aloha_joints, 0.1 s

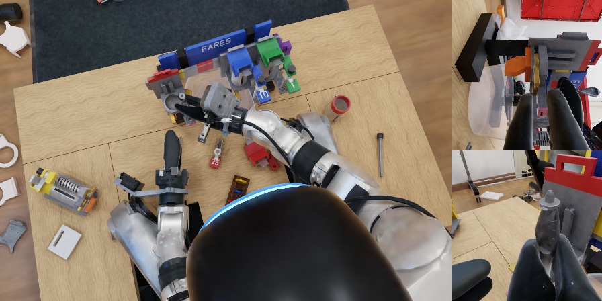R joints -47 -11 27 42 25 -14 22, 369 19 313, 67 72 -18, 72 -69 -3, 9. L joints -20 5 7 29 -79 20 -33, 322 64 272, 93 -37 3, -2 2 100, 12. Camera 118 34 942, 21 -9 -97, -38 -92 0
[-0.355, 0.079, 0.124, 0.501, -1.374, 0.347, -0.577, 0.15, -0.824, -0.191, 0.474, 0.728, 0.438, -0.252, 0.381, 0.11]

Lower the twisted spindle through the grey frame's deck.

[-0.328, 0.089, 0.124, 0.477, -1.381, 0.368, -0.576, 0.14, -0.824, -0.191, 0.474, 0.728, 0.438, -0.252, 0.381, 0.00]
